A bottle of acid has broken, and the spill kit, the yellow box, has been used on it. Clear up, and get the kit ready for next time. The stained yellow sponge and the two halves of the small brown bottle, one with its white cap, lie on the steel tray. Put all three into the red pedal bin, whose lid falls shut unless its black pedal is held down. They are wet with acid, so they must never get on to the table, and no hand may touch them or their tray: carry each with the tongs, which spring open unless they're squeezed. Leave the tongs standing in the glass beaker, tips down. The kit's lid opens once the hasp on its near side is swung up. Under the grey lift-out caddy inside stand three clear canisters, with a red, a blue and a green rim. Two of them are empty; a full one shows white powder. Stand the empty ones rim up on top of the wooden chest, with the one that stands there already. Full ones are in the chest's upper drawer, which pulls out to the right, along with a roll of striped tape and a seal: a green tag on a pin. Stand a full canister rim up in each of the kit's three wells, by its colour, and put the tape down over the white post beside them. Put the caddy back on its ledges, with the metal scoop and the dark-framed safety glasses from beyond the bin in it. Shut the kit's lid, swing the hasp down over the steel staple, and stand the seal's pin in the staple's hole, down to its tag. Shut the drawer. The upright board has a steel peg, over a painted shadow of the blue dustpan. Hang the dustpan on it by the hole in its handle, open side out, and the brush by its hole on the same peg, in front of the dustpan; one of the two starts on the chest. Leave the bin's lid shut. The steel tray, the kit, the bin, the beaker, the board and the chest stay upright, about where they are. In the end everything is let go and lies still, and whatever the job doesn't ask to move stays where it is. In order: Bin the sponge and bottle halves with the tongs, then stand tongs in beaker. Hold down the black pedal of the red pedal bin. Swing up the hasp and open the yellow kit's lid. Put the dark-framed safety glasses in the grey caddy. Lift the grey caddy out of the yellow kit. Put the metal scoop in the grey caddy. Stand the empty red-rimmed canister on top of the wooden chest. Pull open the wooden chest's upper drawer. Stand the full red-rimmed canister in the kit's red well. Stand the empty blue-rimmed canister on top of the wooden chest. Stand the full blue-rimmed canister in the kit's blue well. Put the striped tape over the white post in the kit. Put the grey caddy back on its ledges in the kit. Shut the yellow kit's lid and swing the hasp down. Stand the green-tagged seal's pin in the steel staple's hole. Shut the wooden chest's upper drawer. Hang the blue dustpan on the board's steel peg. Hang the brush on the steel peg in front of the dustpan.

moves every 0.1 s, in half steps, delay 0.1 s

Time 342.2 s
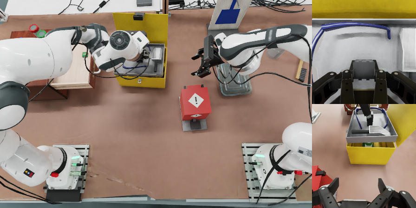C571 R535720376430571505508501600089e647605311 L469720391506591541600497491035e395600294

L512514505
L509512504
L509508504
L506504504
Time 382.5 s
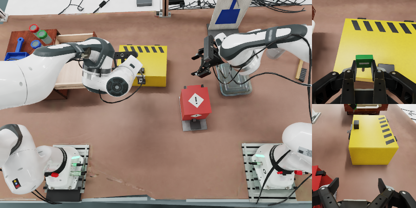C571 R535720376430571505508501600089e647605311 L459709371495570571600503503030e386591274

L521472431531510495490
L522468437533512494490
L521472444533512494490
L520480447531510495490
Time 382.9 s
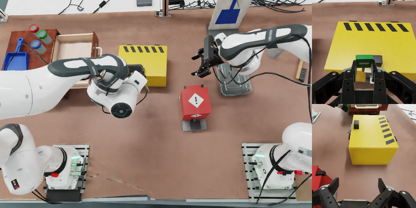C571 R535720376430571505508501600089e647605311 L465709364500560580600502499030e387591272

L518498464525508496490
L516516483521508496490
L513530500513506495490
L512540510510504497490
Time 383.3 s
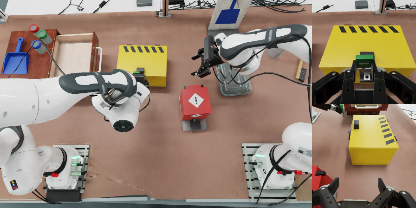C571 R535720376430571505508501600089e647605311 L468710360502553585600502496030e390591271

L512526510507502496490
L513518513507502496490
L513512513507504496490
L512502510507504496490
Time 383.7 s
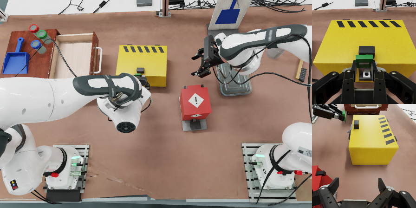C571 R535720376430571505508501600089e647605311 L469717362502552585600502496030e396594274

L509504509507504496490
L507504510506504495490
L506504508506504495490
L506506508506502495490
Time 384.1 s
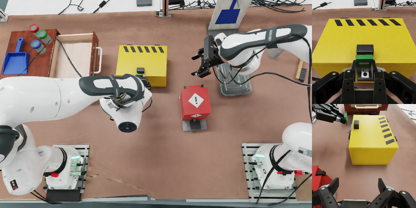C571 R535720376430571505508501600089e647605311 L469720363502552585600502496030e398595275

L507506505504502496490
L507502505505504497490
L507502505507504496490
L507502505506504495490
